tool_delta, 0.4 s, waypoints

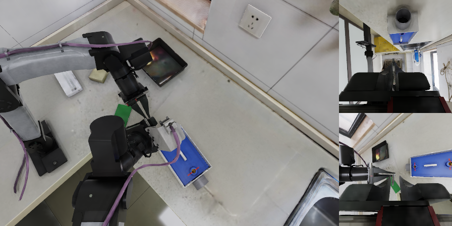R -55 491 166, 47 53 71, 49 51 -70, 26. L -71 536 209, 38 76 -53, 85 -6 52, 5. Camera 725, 0 92 38, 100 0 0

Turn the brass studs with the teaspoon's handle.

R500500500500500500501 L491502498498502503495
